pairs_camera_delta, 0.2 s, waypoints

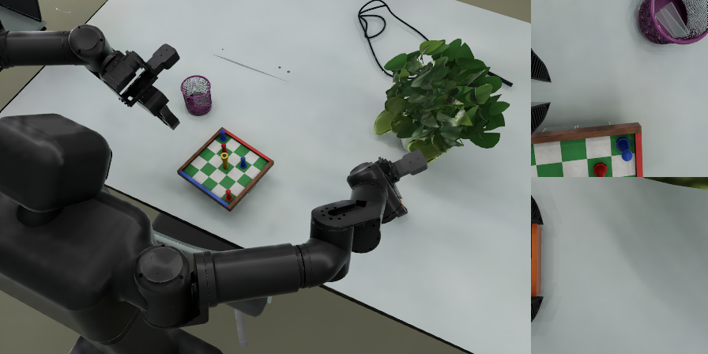R 364 67 1384, 48 31 82, 30 82 -49, 60. L -251 -146 1336, 29 41 86, 71 51 -48, 17. Camera 1236, 0 -51 -86

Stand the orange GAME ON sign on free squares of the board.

R: position x=-19 y=-11 z=-17 rotation rx=+1.4 ry=-1.8 rz=+2.8 grip=-11 | L: position x=+19 y=+1 z=-19 rotation rx=+0.5 ry=+4.0 rz=-4.7 grip=+1
